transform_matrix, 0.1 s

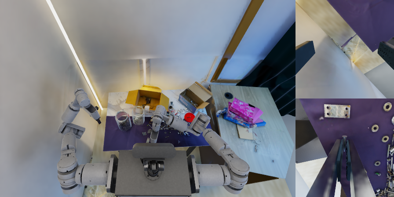R 315 -31 73, 0 1 -100, 97 -25 0, 4. L 413 421 206, -5 -3 -100, -65 -76 5, 94. Camera -109 20 1275, 55 0 -83, 1 -100 0
right matrix: 0.249 0.969 -0.003 0.315 0.969 -0.249 0.008 -0.031 0.007 -0.005 -1.000 0.073; gripper: 0.004
left matrix: 0.761 -0.647 -0.052 0.413 -0.649 -0.760 -0.027 0.421 -0.022 0.055 -0.998 0.206; gripper: 0.094

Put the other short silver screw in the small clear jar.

right matrix: 0.283 0.959 -0.003 0.336 0.959 -0.283 0.026 -0.018 0.024 -0.010 -1.000 0.106; gripper: 0.000
left matrix: 0.760 -0.648 -0.052 0.413 -0.650 -0.760 -0.027 0.421 -0.022 0.055 -0.998 0.206
